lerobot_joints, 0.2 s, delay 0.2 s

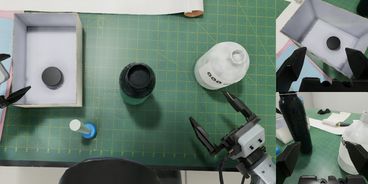R joints 18 -9 -40 -44 27 25 69, 188 -174 148, 77 63 -14, 62 -78 -7, 82. L joints -3 65 29 -25 -21 45 -70, 248 225 123, 46 -54 -70, -82 -56 -11, 71. Camera 149 2 784, 10 -4 -99, 3 -100 5
{"right_j1.pos": 18.2, "right_j2.pos": -9.4, "right_j3.pos": -40.1, "right_j4.pos": -43.9, "right_j5.pos": 27.4, "right_j6.pos": 25.2, "right_j7.pos": 68.7, "right_grip.pos": 100, "left_j1.pos": -2.8, "left_j2.pos": 65.0, "left_j3.pos": 29.4, "left_j4.pos": -25.0, "left_j5.pos": -21.2, "left_j6.pos": 45.4, "left_j7.pos": -70.4, "left_grip.pos": 87}

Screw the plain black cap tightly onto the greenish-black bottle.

{"right_j1.pos": 18.7, "right_j2.pos": -9.3, "right_j3.pos": -32.0, "right_j4.pos": -45.1, "right_j5.pos": 25.6, "right_j6.pos": 21.1, "right_j7.pos": 66.1, "right_grip.pos": 100, "left_j1.pos": -16.8, "left_j2.pos": 73.4, "left_j3.pos": 11.2, "left_j4.pos": -19.1, "left_j5.pos": -19.7, "left_j6.pos": 43.5, "left_j7.pos": -71.1, "left_grip.pos": 86}
